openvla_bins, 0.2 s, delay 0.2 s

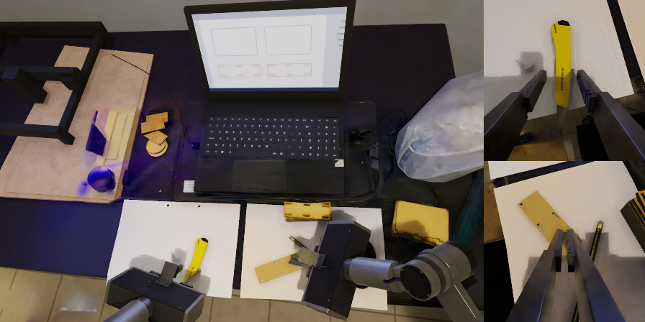R 114 213 749, -41 17 90, 38 -86 34, 5. L -119 244 769, 29 -5 96, 93 24 -27, 36. Camera 809, -15 -41 -90

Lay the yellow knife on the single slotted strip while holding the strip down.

128 128 129 128 128 128 12 128 129 130 128 128 128 100
